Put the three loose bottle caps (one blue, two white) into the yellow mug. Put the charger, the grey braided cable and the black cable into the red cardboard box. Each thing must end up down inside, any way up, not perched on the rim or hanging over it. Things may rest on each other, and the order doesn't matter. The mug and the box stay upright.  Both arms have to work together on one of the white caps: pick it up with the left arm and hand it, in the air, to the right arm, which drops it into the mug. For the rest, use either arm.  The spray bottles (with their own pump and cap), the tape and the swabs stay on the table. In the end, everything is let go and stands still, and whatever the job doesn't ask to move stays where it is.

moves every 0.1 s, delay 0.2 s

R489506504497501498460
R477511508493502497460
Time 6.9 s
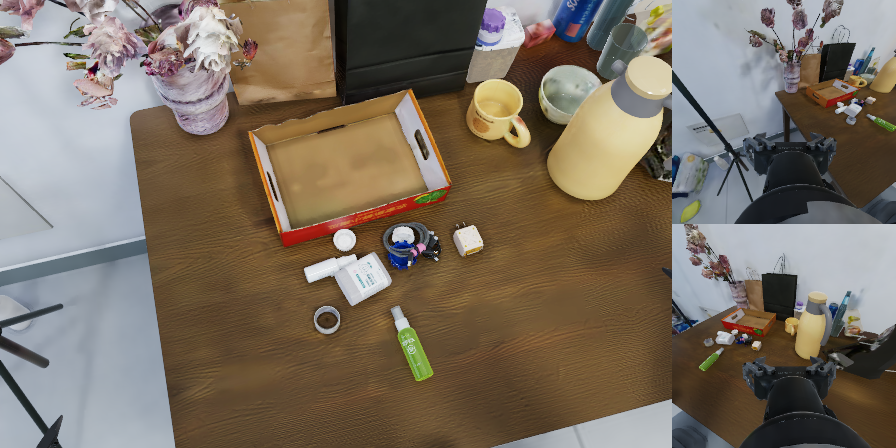C566 R617709337452556567582500558102e628681203 L395711281510558581599505485102e453681159

R457516514490503496460
R448520519488504494476
R439520520487502493488e616385547
R437538512479503490500e618374593
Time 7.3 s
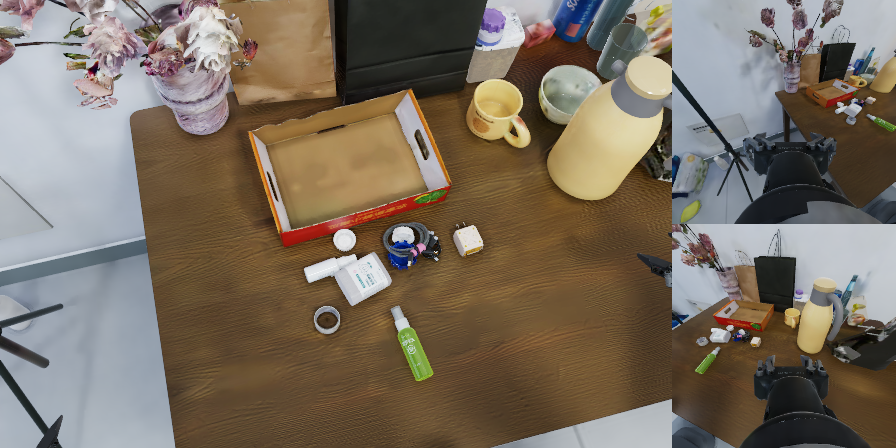C566 R607714341459565564585502552056e632678208 L395711281510558581599505485102e453681159

R426551508475505489500e593389639
R422558506472506487500e561407672
R426562504470507484500e524451676
R446562504469509478500e492472672
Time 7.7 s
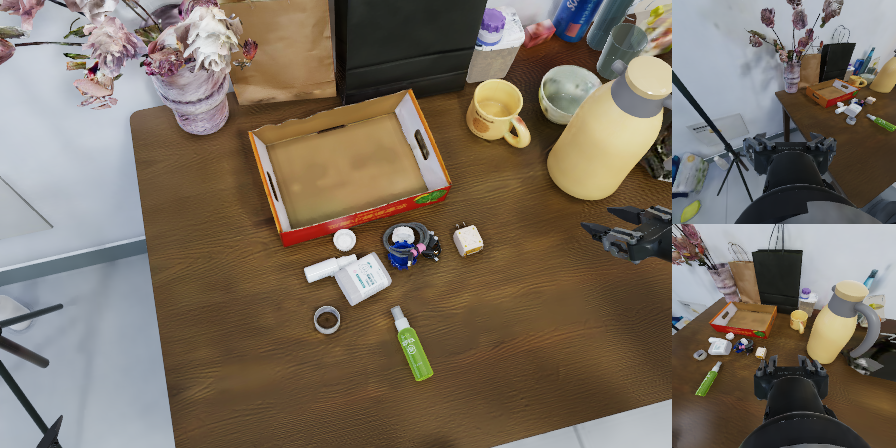C566 R585717352462572559587506549049e658654228 L395711281510558581599505485102e453681159

R461567508468511474500e470478670
R467571512467512470500e450486670
R478573514469509468500e443487656
R485571516472506468500e438486641
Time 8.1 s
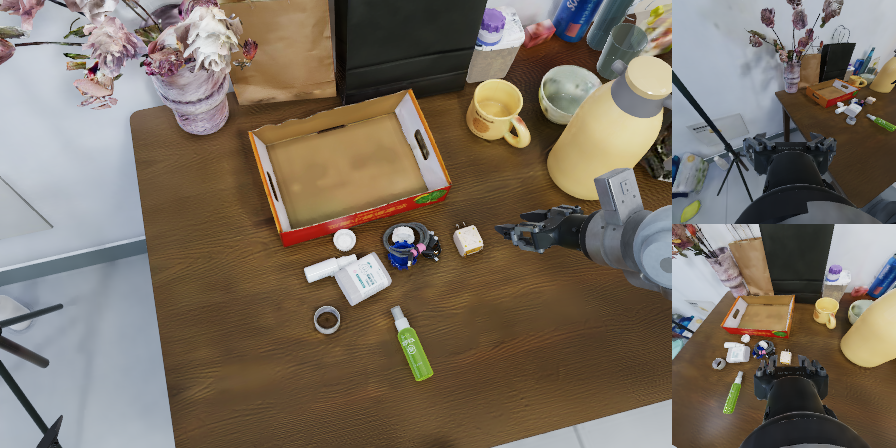C566 R559728353462581545588517544049e659653263 L395711281510558581599505485102e453681159

R498557518480502471500e446479615
R507541520489500476500e458475584
R512520519497499485500e476479547
R508504511500499495500
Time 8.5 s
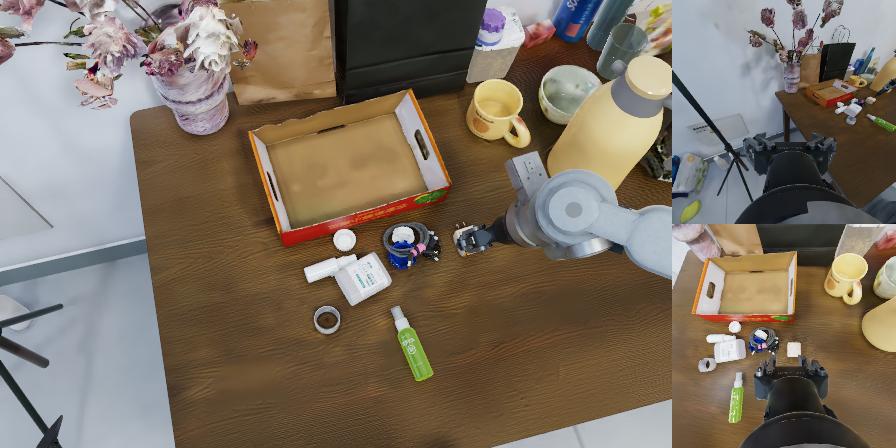C566 R550749354483596524593508534049e646655292 L395711281510558581599505485102e453681159

R503500502
hold
hold
hold
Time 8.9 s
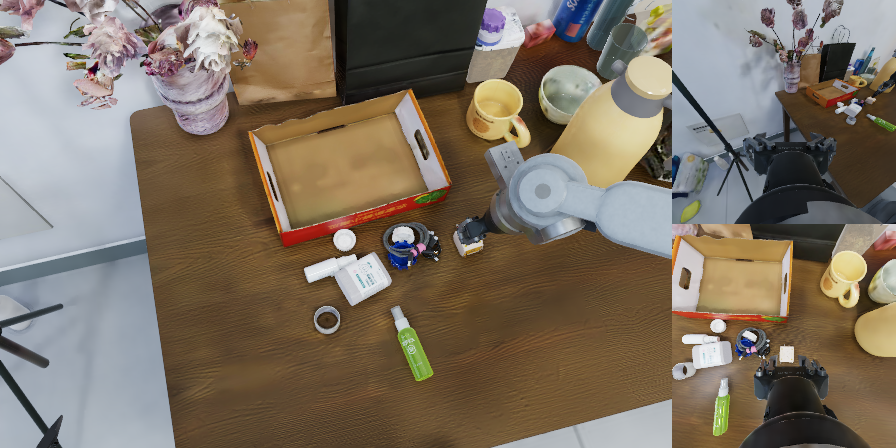C566 R553752358491597523594501535049e640651302 L395711281510558581599505485102e453681159

R500507500500502500500
R499514500500504500500
R500517500
R500517502e494495510
R500514503e494491511
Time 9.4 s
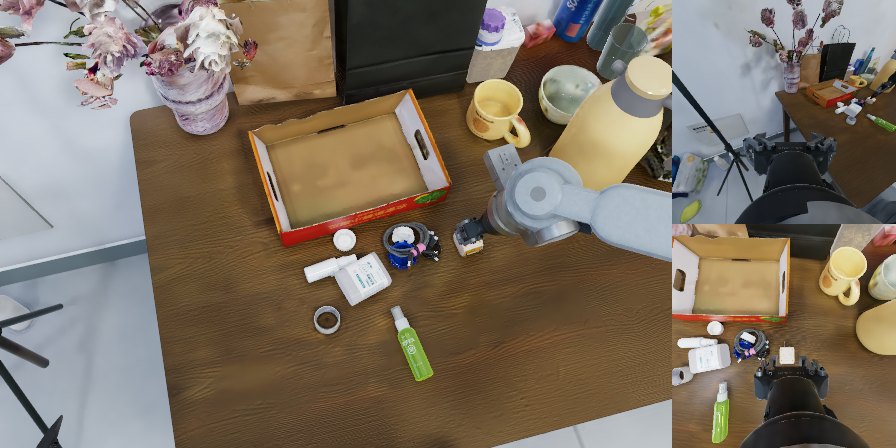C566 R552755358491597523595501532049e639652303 L395711281510558581599505485102e453681159

R501510503
R500505502501500499494
R500502501501500500494
R499501499500500500488e498488508
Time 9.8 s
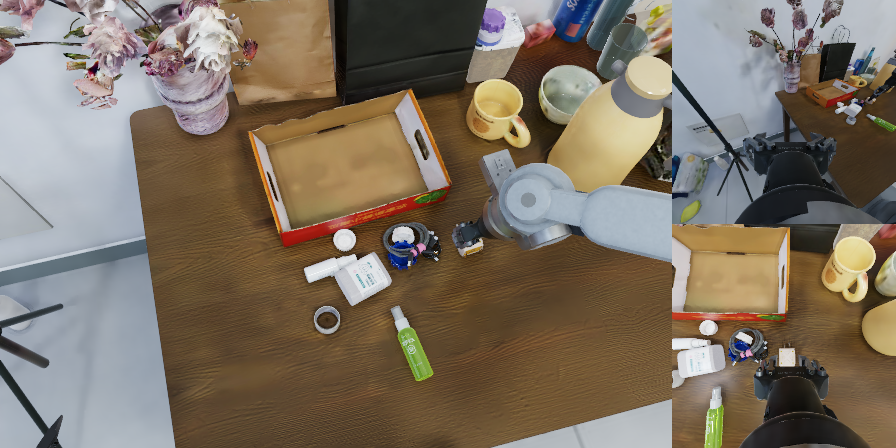C566 R552760359492597523595500532048e637650306 L395711281510558581599505485102e453681159

R500501498499500500488e498485509
R501486501500500500488
R500474501501500500488
R500462502501500500494
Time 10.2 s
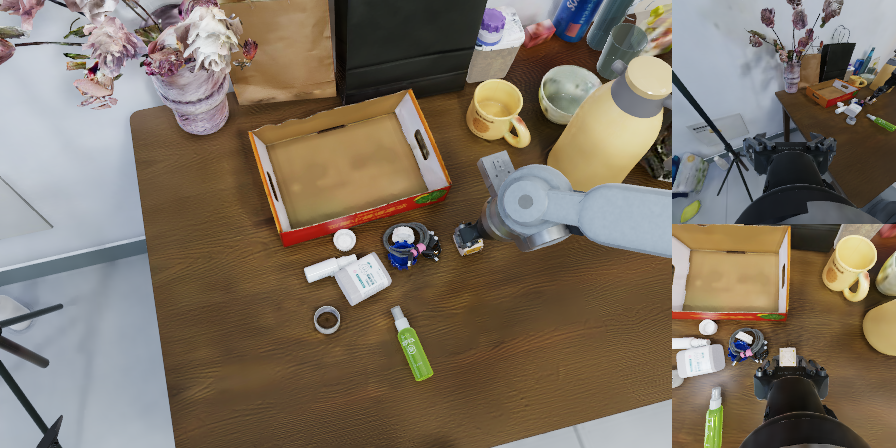C566 R552760359492597523595500532037e636647308 L395711281510558581599505485102e453681159

R498455502500500501494
R498463504501500501494e506478501
R499474503502500500504e504480503
R501488500
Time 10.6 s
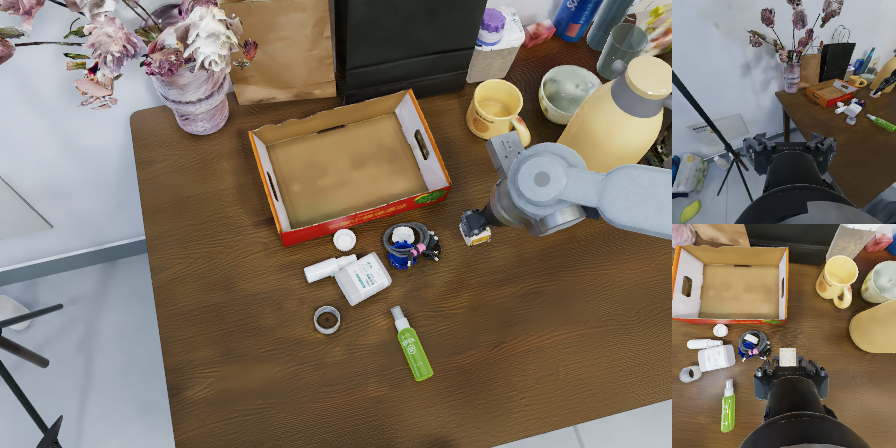C566 R552746359492597522595501531037e639641307 L395711281510558581599505485102e453681159

R501496500
hold
hold
hold
